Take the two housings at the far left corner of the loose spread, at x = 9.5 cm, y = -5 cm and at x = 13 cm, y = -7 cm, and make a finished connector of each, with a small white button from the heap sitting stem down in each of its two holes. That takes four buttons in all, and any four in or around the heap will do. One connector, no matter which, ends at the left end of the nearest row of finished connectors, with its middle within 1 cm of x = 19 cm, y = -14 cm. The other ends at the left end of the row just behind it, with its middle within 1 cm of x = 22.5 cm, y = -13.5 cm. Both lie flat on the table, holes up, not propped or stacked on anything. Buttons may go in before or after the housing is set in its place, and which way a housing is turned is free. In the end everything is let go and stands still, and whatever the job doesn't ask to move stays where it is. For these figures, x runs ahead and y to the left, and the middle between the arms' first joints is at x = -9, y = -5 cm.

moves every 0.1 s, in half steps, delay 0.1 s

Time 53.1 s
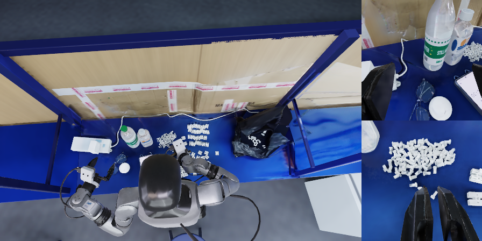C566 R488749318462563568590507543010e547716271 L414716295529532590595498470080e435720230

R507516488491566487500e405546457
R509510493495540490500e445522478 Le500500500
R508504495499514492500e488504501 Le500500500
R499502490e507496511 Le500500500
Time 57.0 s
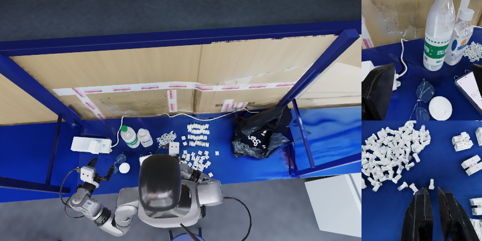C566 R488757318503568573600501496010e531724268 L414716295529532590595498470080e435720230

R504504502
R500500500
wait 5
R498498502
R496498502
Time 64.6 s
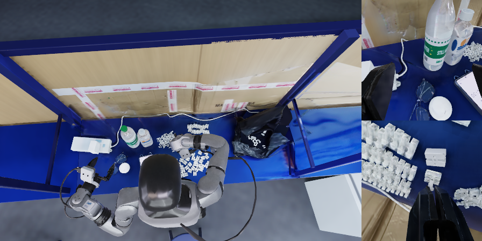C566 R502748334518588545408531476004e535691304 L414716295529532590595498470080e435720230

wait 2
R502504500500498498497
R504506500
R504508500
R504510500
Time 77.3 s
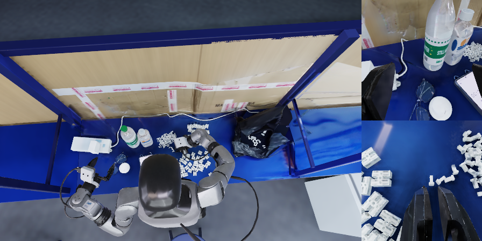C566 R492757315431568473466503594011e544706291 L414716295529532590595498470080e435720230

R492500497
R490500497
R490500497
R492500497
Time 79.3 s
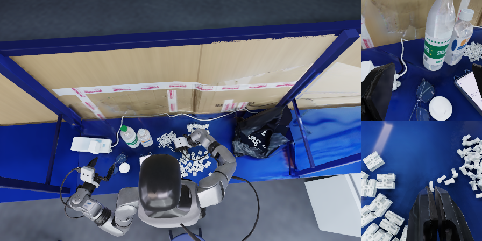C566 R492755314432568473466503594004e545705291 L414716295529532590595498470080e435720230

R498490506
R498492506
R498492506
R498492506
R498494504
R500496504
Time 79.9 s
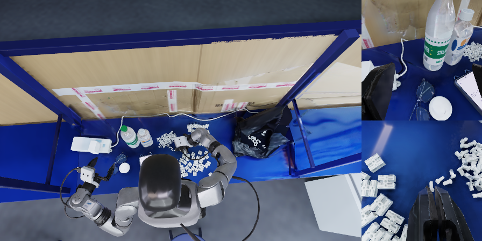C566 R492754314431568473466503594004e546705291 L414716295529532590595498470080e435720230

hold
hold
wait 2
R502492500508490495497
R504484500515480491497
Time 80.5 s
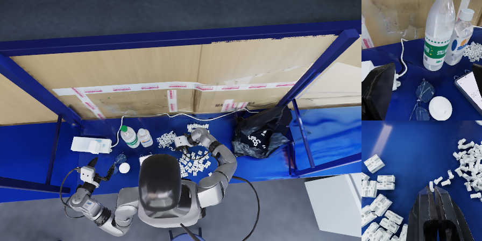C566 R492753315431568474466502594004e546704291 L414716295529532590595498470080e435720230

R506480498527466484497
R508484497534456478497
R514486499540446473497
R518488501544440471497
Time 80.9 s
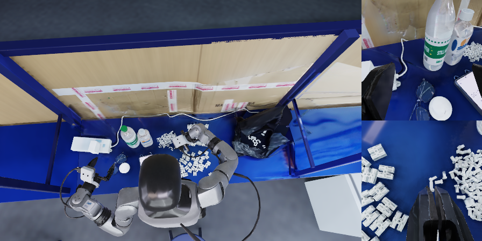C566 R493749317443578474448491585004e546700294 L414716295529532590595498470080e435720230

R522492506546438469497
R524494506546436469497
R525498510548436469497
R529500512548438469497
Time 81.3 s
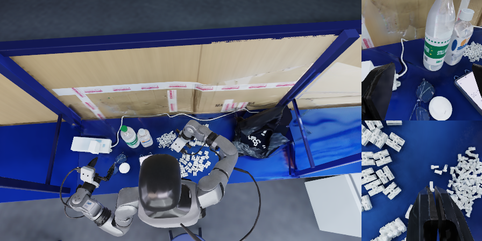C566 R496745320466592481419482556004e545694298 L414716295529532590595498470080e435720230

R529504514548438469497
R527506516548438467497
R527510516548438467497
R525510518550438469497
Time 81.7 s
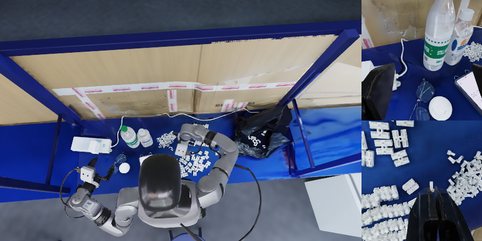C566 R500744324486599500402486517004e545690300 L414716295529532590595498470080e435720230

R523514518550438469497
R519514517550436469497
R515516515546442471497
R513516513542448475497
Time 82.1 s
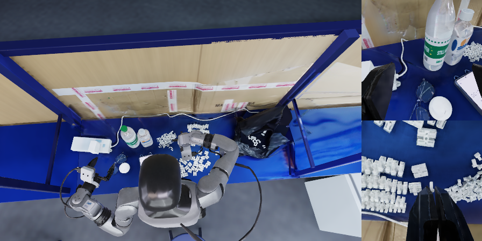C566 R503745326498597525402504479004e545689300 L414716295529532590595498470080e435720230

R511518511531462480497
R510524507523470486497
R506518504513484491497e501518492
R502512500506490494497e500516494
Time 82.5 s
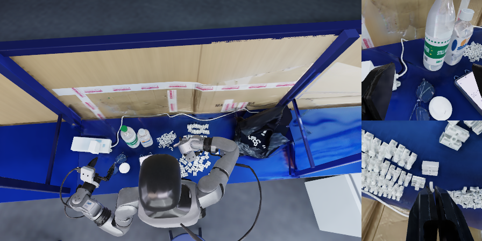C566 R504748328500591541410518460004e545690300 L414716295529532590595498470080e435720230

hold
R502500506
hold
hold
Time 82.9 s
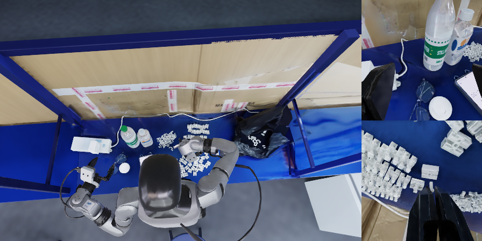C566 R504748328500590543412520458004e545692299 L414716295529532590595498470080e435720230

hold
hold
hold
hold
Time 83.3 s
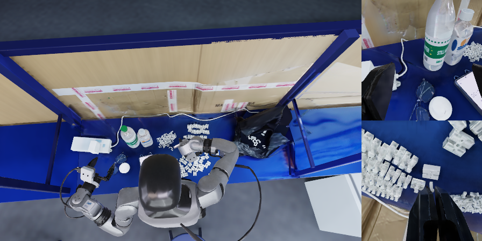C566 R504749328500590543412521458004e545692299 L414716295529532590595498470080e435720230

R500502502
R502506502
R502506502
R502506502500500502497
R502508502
R504506502
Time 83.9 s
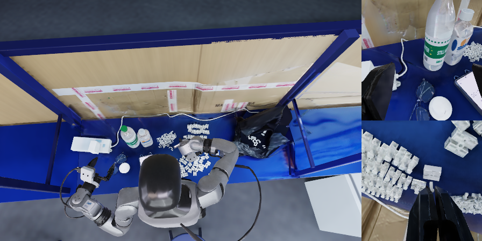C566 R504749329500590543412520458004e545692299 L414716295529532590595498470080e435720230

R504506502
R502506500
R504508500
R502508498
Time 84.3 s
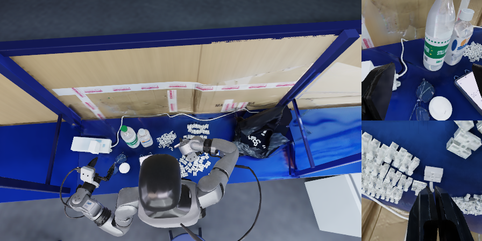C566 R504750329500590544412520458004e545693299 L414716295529532590595498470080e435720230

R500506498
R500504498
R500506498
R500506498
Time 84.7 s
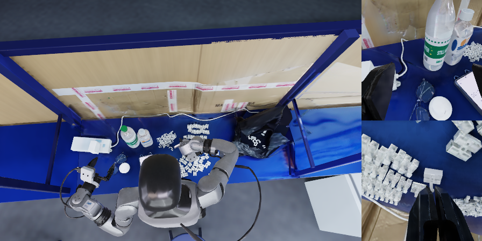C566 R504751329500590544412520458004e545693299 L414716295529532590595498470080e435720230

R502506498
R502504498
R500504498
R502504498
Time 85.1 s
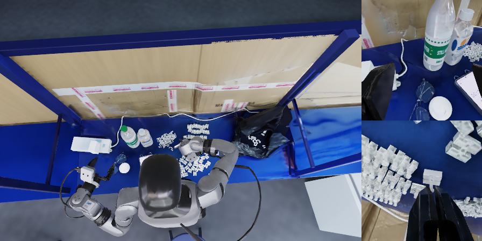C566 R504751329500590544412520458004e545693299 L414716295529532590595498470080e435720230

R502504498
R500504498
R500504500
R500504498
R500504498
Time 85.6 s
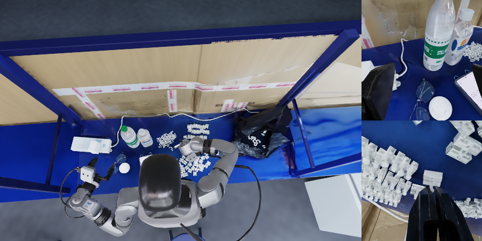C566 R504752329500590544411520458004e545693299 L414716295529532590595498470080e435720230

R500500500
hold
hold
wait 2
R500502500
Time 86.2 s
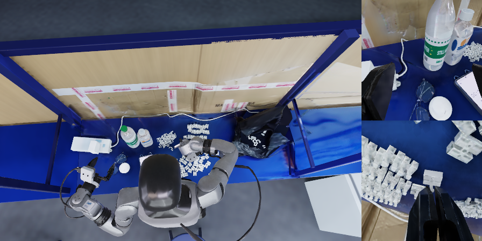C566 R504752329500590544412520458004e545694299 L414716295529532590595498470080e435720230

R498502500
R496502500
R496500500
R496500502
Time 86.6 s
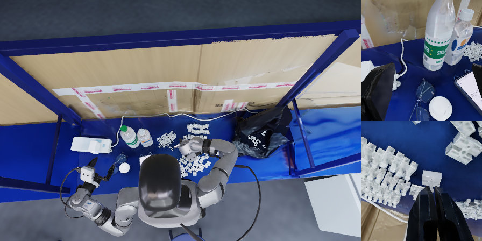C566 R504752329500590544412520458004e544694299 L414716295529532590595498470080e435720230

R496500502
R496500502
R496498502
R496498502
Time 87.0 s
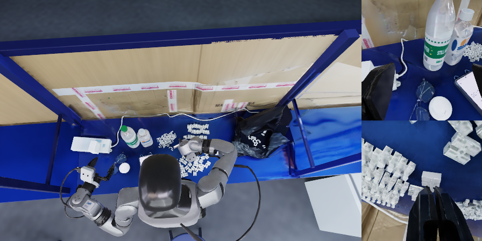C566 R503752329500590543412520458004e544694299 L414716295529532590595498470080e435720230

R496498502505500512497
R498498500510500523497
R496498498512500531497
R496498498512500531497
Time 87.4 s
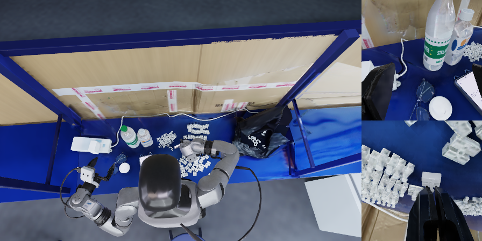C566 R503752329493588546410514459004e547694297 L414716295529532590595498470080e435720230

R496500498512500531497
R496500498512500531497
R496500498509498521497
R496500498503498510497
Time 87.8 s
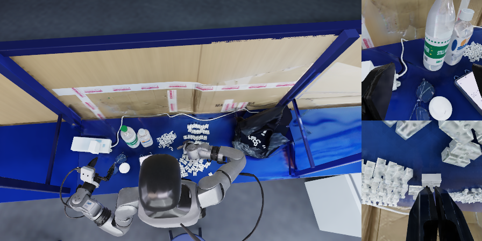C566 R504753329479583552408501460004e553696292 L414716295529532590595498470080e435720230

R496500498
hold
hold
hold
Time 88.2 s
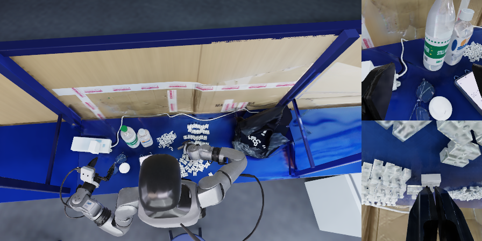C566 R504753329476582553409500460004e554696291 L414716295529532590595498470080e435720230

hold
R500498498
R500498498500500500514
R500498498500500500507
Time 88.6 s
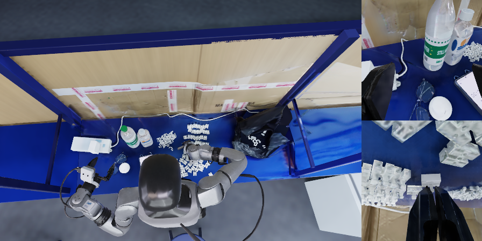C566 R504753329476582553408499460005e554696291 L414716295529532590595498470080e435720230

hold
R500496502
R500496504
R500498504
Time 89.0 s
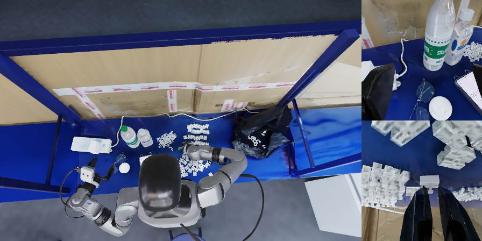C566 R504753328476582552409499459011e554696290 L414716295529532590595498470080e435720230

hold
R500498502
R500496502
R500490502
R500486500
R500482498
R498478498
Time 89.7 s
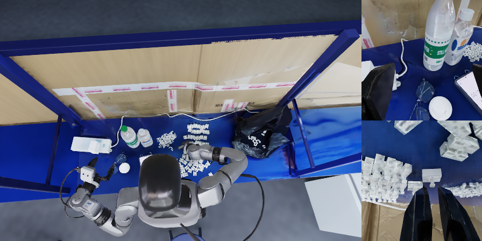C566 R504751329476581553408500460011e554695291 L414716295529532590595498470080e435720230

R496476496494504504500
R494476494486508505500
R495482492471520510500
R495490490461528513500
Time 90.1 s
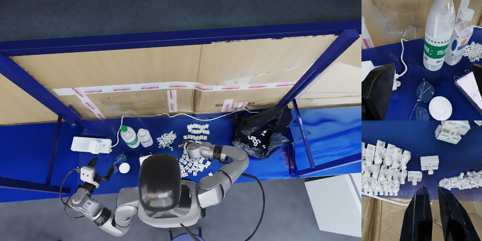C566 R504747329476583550407496463011e555692292 L414716295529532590595498470080e435720230

R497494490449538516500
R493494487444544520500
R489494487440548524500
R487494485440550526500
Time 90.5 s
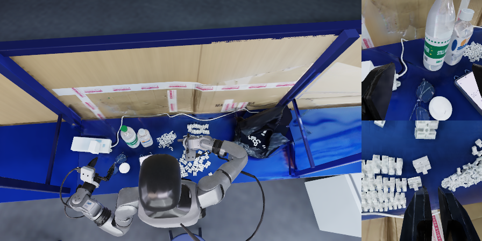C566 R504746328478593530403481489011e553691294 L414716295529532590595498470080e435720230

R485492487442552528500
R485490487444552528500
R483490489446556528500
R483492489446556528500
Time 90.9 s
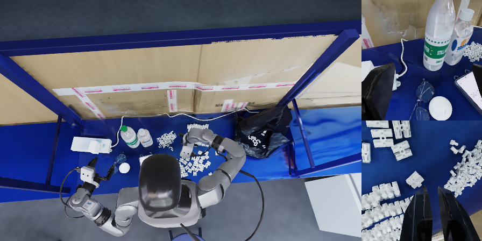C566 R502746324470595506409469527011e552691295 L414716295529532590595498470080e435720230

R479494487448558528500
R479494489450560529500
R477494488452562529500e504532478
R477496490454562529500e506534474
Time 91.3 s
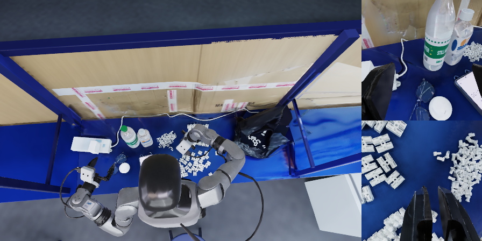C566 R500746321455589491430471565011e552694293 L414716295529532590595498470080e435720230

R476494492460564527500
R476494492464566528500
R475498490466568526500
R476500492468570524500
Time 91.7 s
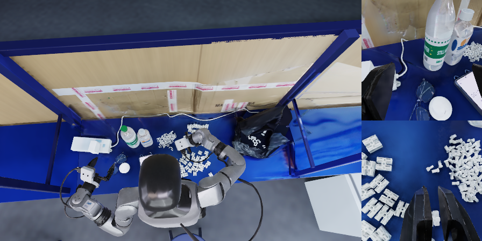C566 R496747317438578492465482592011e554700288 L414716295529532590595498470080e435720230

R476504492475572520500
R477506490477574520500
R482510493483574515500
R484512495487572511500e478558440
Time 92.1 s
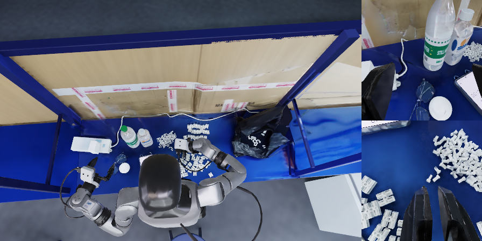C566 R492749314429570511511496599011e554706280 L414716295529532590595498470080e435720230

R490512495491564507500e468558444
R496512500496558504500
R502518502500540498500
R496524496498526498500
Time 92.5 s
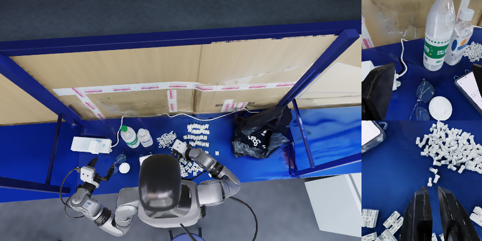C566 R489752313435568534548502588011e550715270 L414716295529532590595498470080e435720230

R496520494500512498500
R497514492
R495508490
R491502489
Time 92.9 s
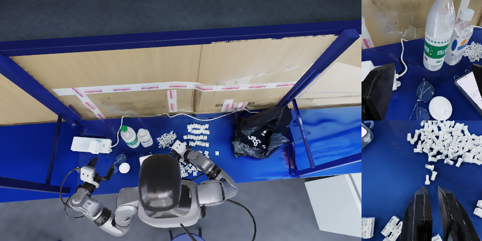C566 R489754314439568540556502583011e548717268 L414716295529532590595498470080e435720230

R493502487
R491502487
R493502489
R494500494
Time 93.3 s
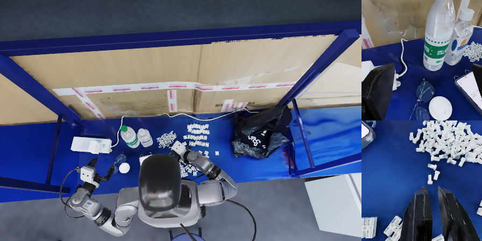C566 R488755313438568539555502583011e547718267 L414716295529532590595498470080e435720230

R496500498
hold
hold
hold
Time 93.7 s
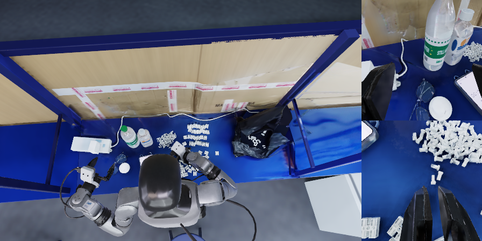C566 R488755312438568539555502584011e547718267 L414716295529532590595498470080e435720230

hold
R500502502
R500504504
R498506504
R498506506
R496506506
R498504506
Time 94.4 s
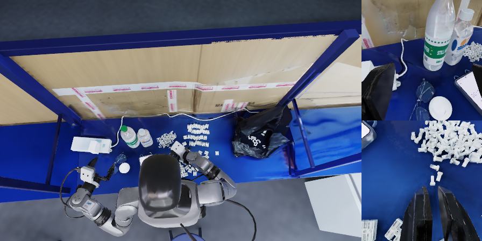C566 R487756313438568539555502583011e547718268 L414716295529532590595498470080e435720230

R496504506498498500500
R498504506
R498504504
R498504500
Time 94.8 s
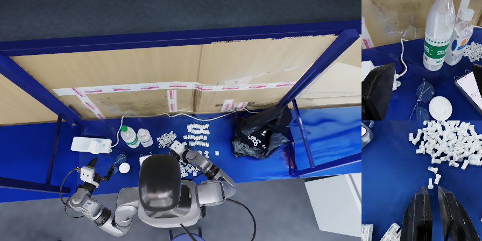C566 R487756314438569538555502584011e546718269 L414716295529532590595498470080e435720230

hold
R500502502
hold
hold
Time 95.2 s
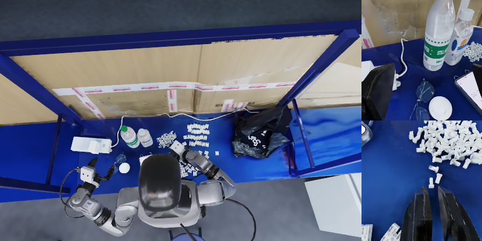C566 R487757314438569538555503584011e546718269 L414716295529532590595498470080e435720230

R500502500
hold
hold
R500502500
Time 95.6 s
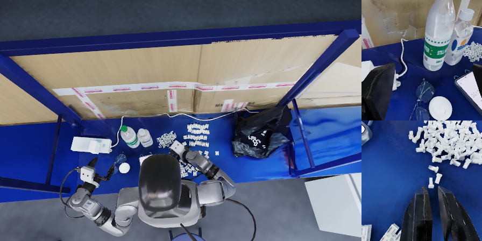C566 R487757314438569538555503584011e546718269 L414716295529532590595498470080e435720230

hold
R500504500
R500504500
R500504500
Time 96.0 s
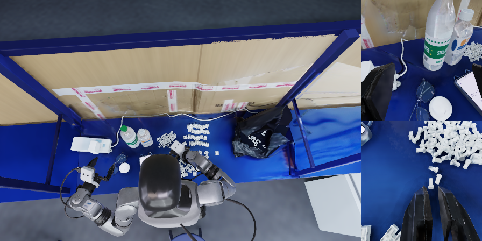C566 R487757314438568538554503584011e546718269 L414716295529532590595498470080e435720230

R502506498
R500500500
hold
hold
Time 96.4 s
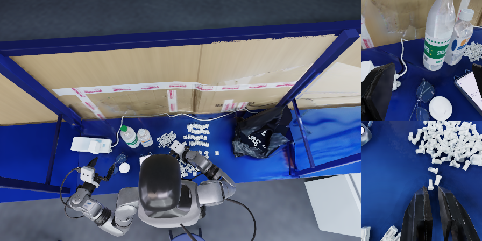C566 R486757314438568538554502584011e546718269 L414716295529532590595498470080e435720230

hold
hold
hold
R498498502
